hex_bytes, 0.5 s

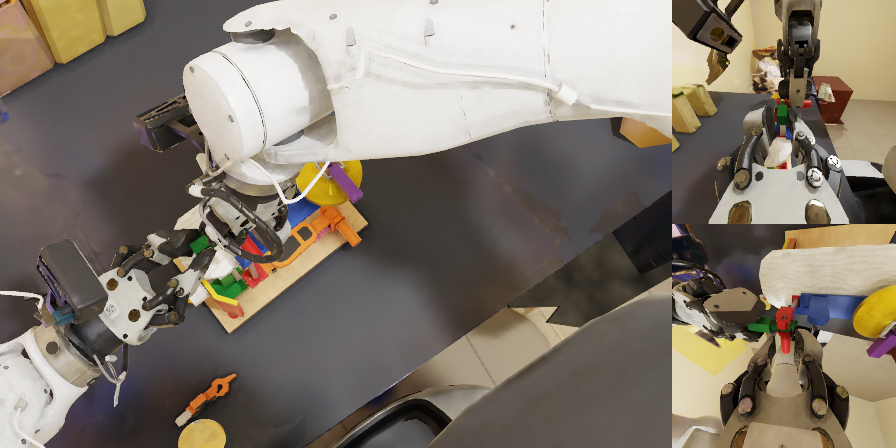R -92 712 181, -19 96 -21, 76 28 59, 25. L -137 713 172, 78 -13 62, 62 -4 -78, 13. Camera 1001, 0 96 27, 100 0 0

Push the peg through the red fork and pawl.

804803654800800800C8D7FC8047FF8037FF804FFF
